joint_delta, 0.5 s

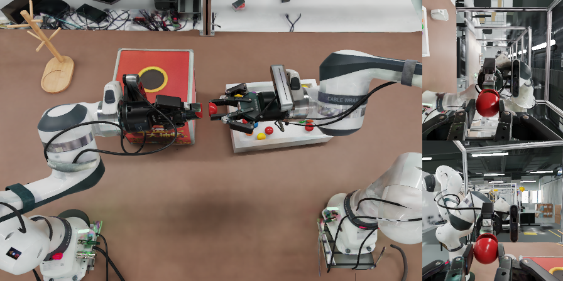R joints 55 -30 -3 -152 125 132 -137, 237 -23 477, 0 100 1, 100 0 -1, 35. L joints -35 -31 -17 -152 -128 126 41, 234 24 478, 3 -100 -1, 2 -1 100, 34. Camera -73 23 1027, 38 -5 -92, -9 -100 2

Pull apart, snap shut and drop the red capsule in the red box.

R500511500508500496500465 L502521498514497490523466
